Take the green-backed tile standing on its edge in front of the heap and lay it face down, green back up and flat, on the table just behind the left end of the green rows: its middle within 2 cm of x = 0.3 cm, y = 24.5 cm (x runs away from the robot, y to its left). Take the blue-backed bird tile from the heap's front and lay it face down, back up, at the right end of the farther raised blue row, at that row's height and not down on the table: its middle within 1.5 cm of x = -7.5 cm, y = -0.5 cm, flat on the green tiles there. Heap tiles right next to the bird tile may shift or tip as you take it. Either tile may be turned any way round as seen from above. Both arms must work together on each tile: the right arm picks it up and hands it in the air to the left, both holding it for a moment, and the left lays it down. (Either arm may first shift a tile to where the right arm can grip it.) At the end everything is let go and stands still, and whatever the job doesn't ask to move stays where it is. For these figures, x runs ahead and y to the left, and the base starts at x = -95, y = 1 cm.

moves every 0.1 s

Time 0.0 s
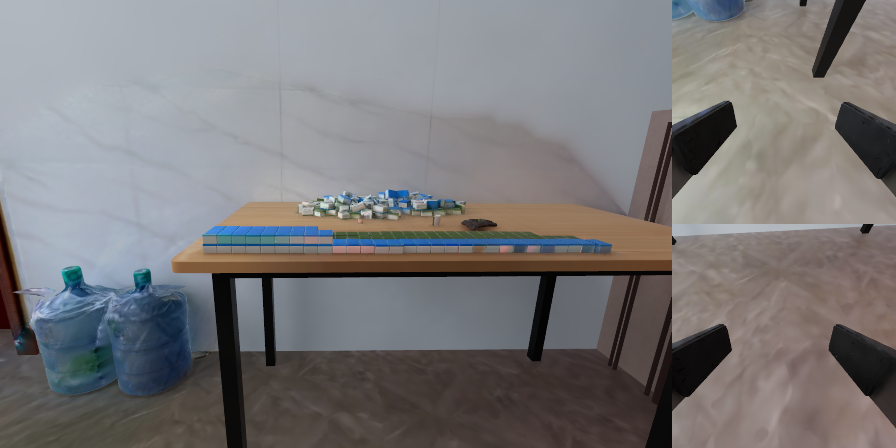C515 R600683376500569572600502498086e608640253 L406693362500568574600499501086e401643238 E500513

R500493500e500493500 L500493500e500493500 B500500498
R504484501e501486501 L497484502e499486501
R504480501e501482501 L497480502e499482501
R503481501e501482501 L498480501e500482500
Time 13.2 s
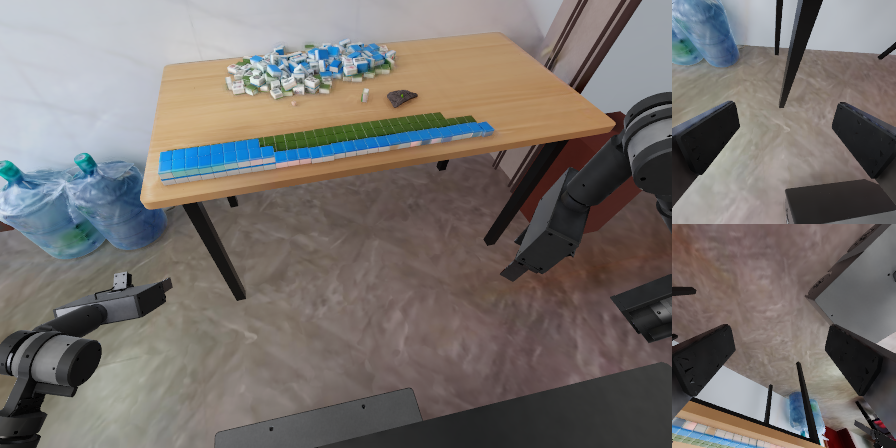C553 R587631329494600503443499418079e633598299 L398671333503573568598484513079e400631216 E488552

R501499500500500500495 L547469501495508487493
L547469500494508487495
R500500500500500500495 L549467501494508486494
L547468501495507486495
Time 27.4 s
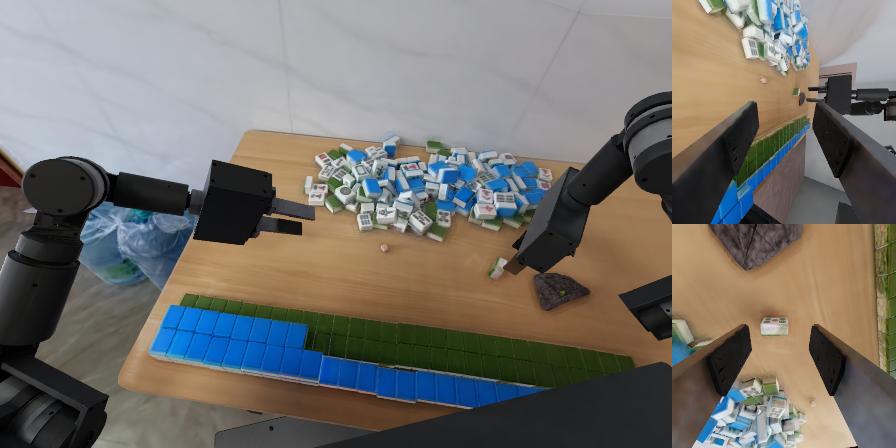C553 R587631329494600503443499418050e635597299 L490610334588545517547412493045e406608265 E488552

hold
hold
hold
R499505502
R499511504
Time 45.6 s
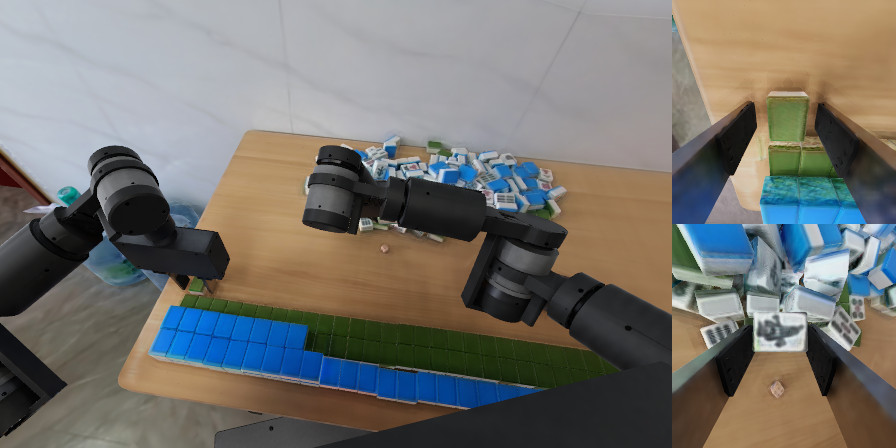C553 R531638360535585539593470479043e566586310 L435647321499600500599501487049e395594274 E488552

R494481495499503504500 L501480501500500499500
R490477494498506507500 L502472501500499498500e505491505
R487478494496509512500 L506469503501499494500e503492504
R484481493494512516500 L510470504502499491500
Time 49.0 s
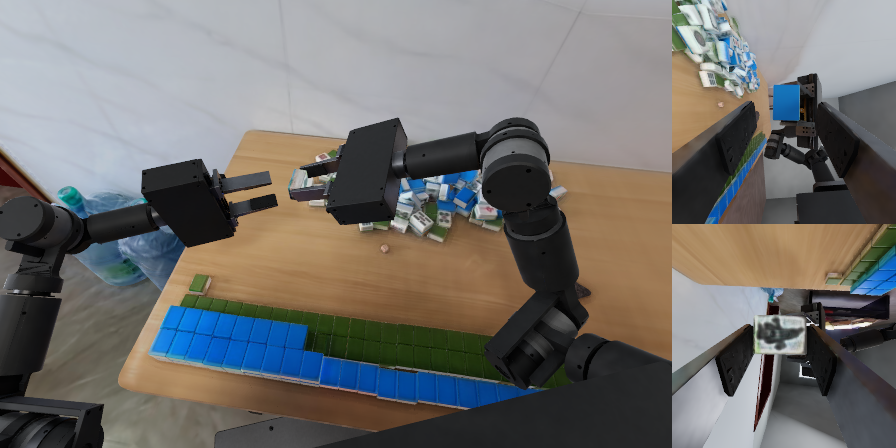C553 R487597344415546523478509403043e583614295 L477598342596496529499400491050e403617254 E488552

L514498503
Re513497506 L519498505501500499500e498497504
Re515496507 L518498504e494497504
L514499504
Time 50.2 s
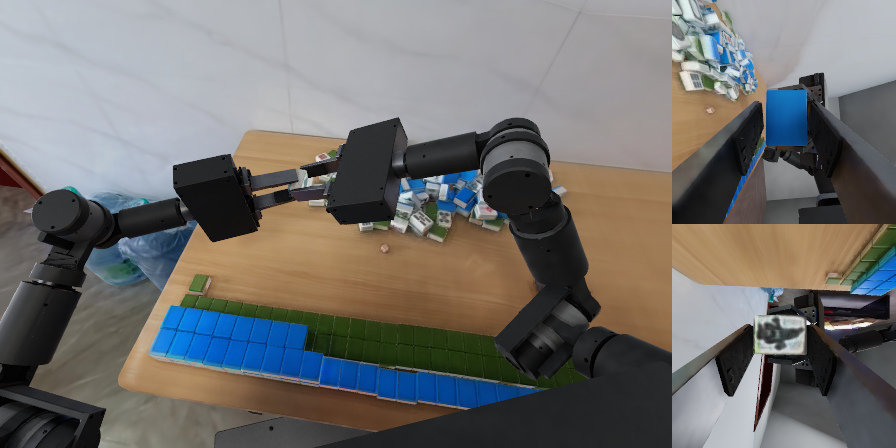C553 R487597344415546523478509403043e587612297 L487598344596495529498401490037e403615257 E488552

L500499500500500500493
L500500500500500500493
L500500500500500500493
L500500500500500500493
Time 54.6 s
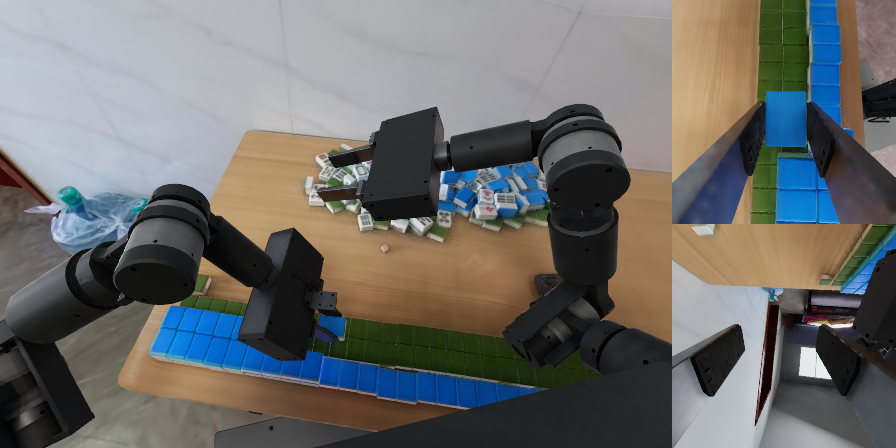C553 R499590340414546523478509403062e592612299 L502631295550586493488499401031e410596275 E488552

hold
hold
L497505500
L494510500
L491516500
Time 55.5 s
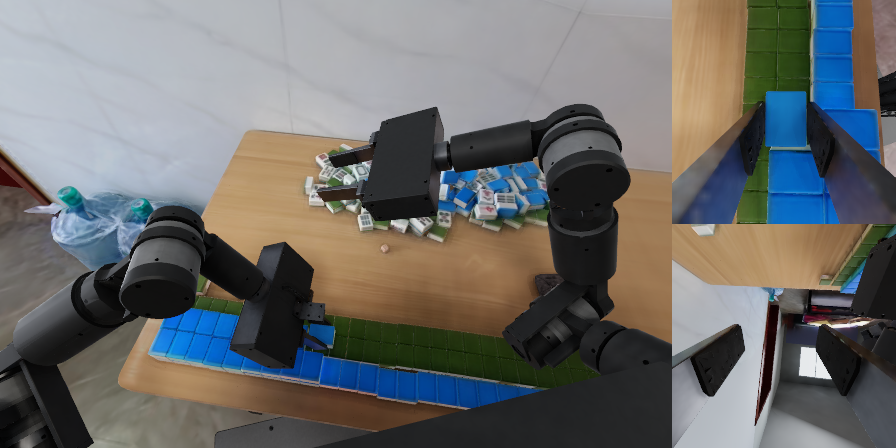C553 R499590340414546523478509403062e592612299 L498639295549587493487499401031e409604270 E488552

L497506500
L498503500500500500514e504508493
L499501500500499500506e506507494
hold
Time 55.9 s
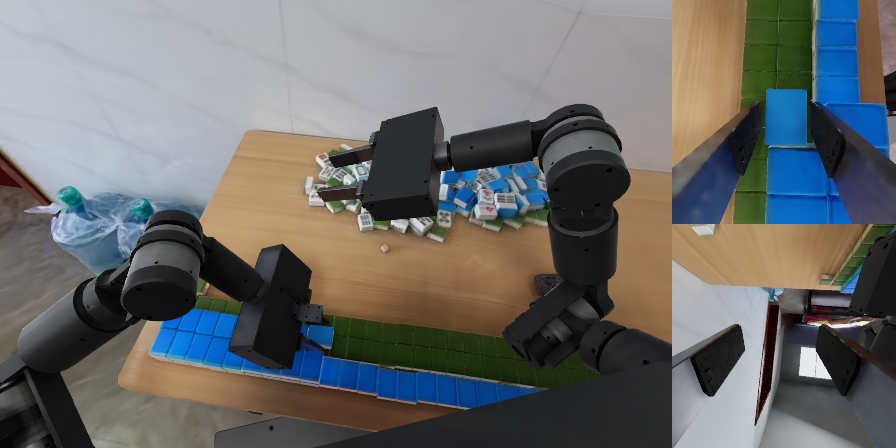C553 R499590340414546523478509403062e592612299 L497641295549587494488500401038e409606268 E488552

hold
hold
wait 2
L500494500
L500489500
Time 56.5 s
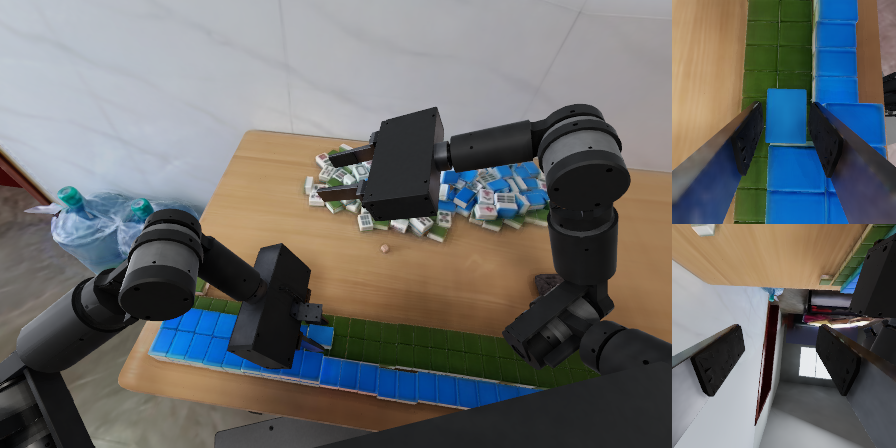C553 R499590340414546523478509403062e592612299 L497640295549587494488500401037e409606268 E488552

L497479501
L495472501
L493470501501501500518
L490469502501501500518
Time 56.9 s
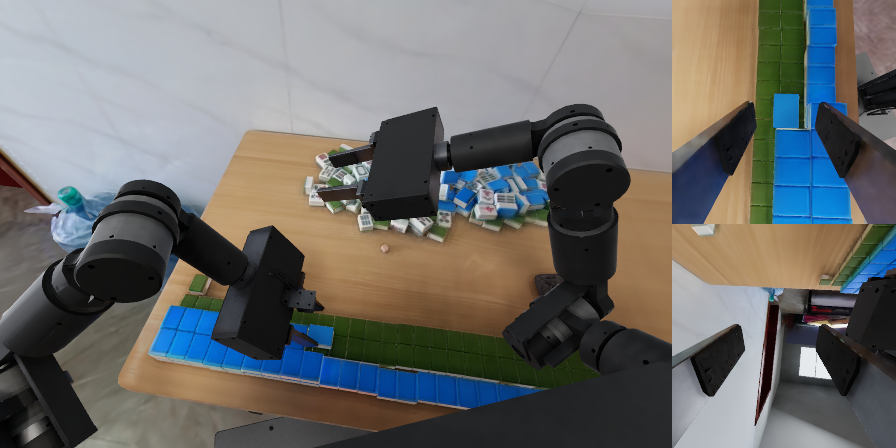C553 R499590340414546523478509403062e592612299 L494628296549587494488500401053e410601272 E488552

L490474502500500500509
L492478502500500500505
L495486501
L497491501
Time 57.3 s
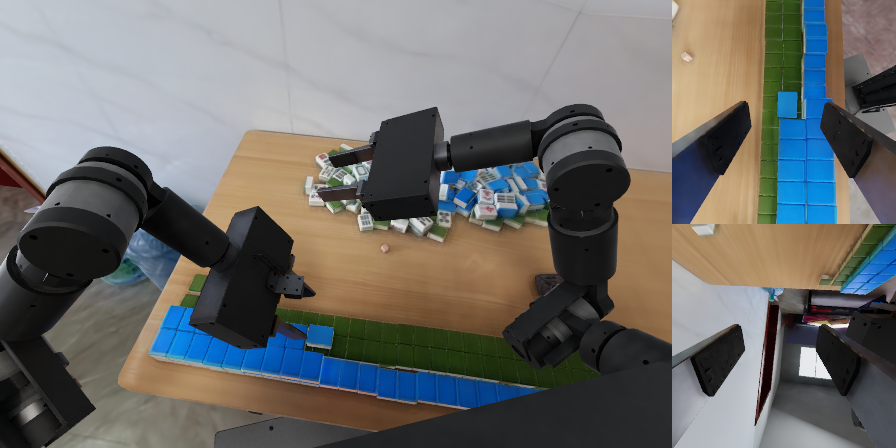C553 R499590340414546523478509403062e592612299 L491621296549587494488500401059e409597274 E488552

L498496500e493493504
Le493495503
hold
hold
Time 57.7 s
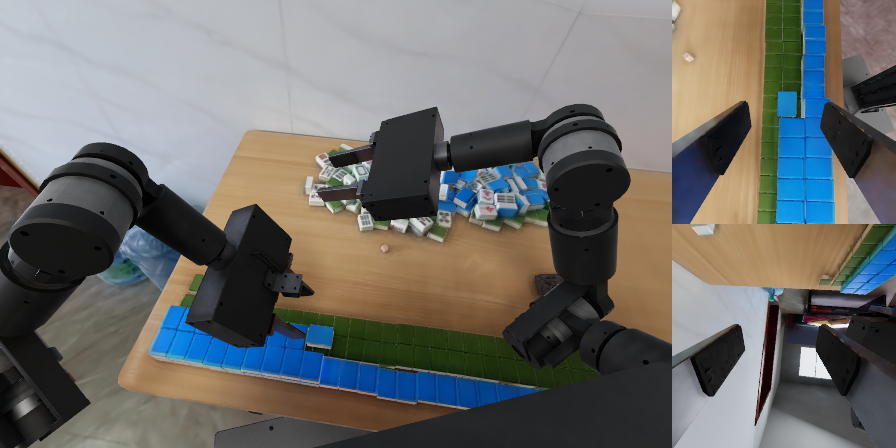C553 R499590340414546523478509403062e592612299 L491620296549587494488500401059e408595275 E488552

hold
hold
hold
hold
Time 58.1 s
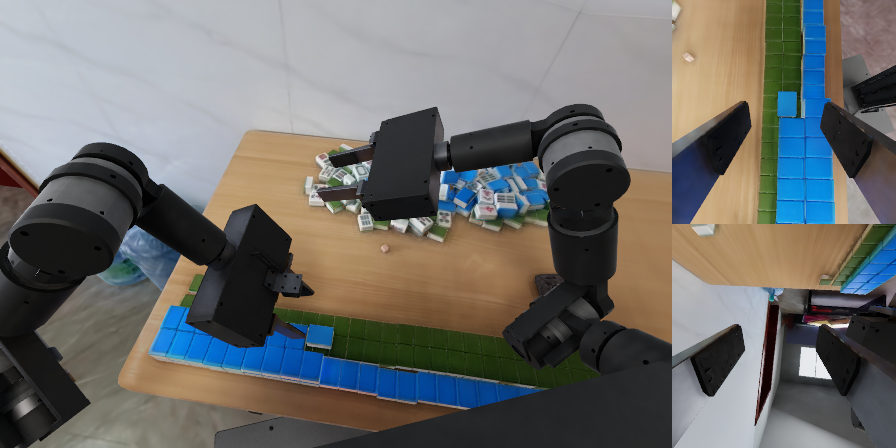C553 R499590340414546523478509403062e592612299 L491620296549587494488500401060e408595275 E488552

hold
hold
hold
hold
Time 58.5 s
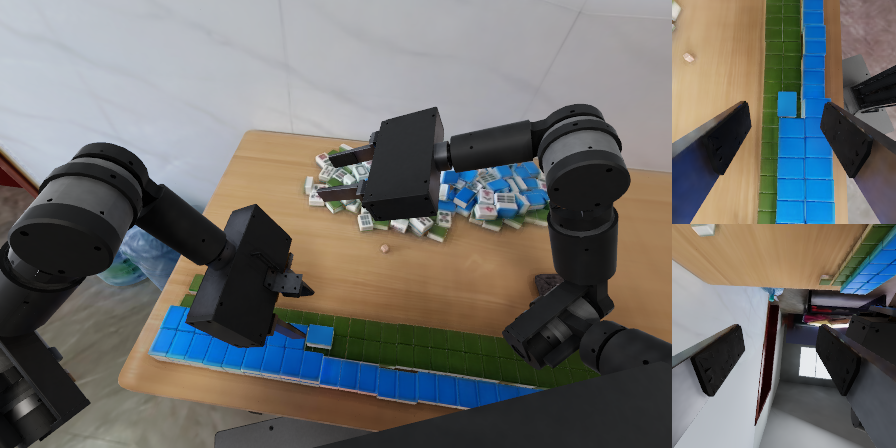C553 R499590340414546523478509403062e592612299 L491620296549587494488500401060e408595275 E488552

hold
hold
hold
hold
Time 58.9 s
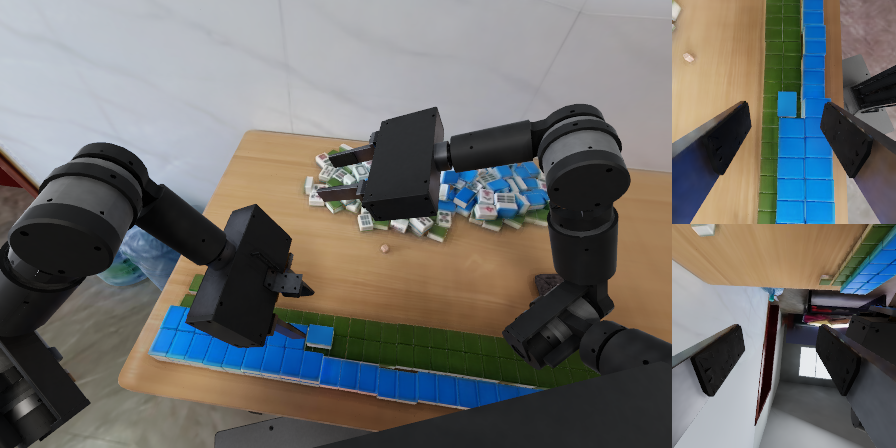C553 R499590340414546523478509403062e592612299 L491620296549587494488500401060e408595275 E488552

done
